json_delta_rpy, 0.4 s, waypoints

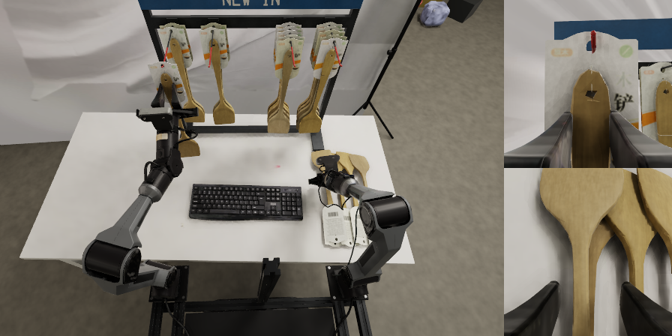R 377 -285 60, 52 -18 -83, 0 -98 21, 44. L 430 255 476, 94 5 35, 5 -100 -1, 27. Camera -146 24 1016, 51 0 -86, 0 -100 0

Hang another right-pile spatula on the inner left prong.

{"right": {"position": {"x": -2.0, "y": -3.8, "z": -19.2}, "rotation": {"roll": -0.3, "pitch": 0.3, "yaw": 0.0}}, "left": {"position": {"x": 9.1, "y": -1.2, "z": -1.0}, "rotation": {"roll": 0.4, "pitch": 0.3, "yaw": 0.0}, "grip": 0.00}}
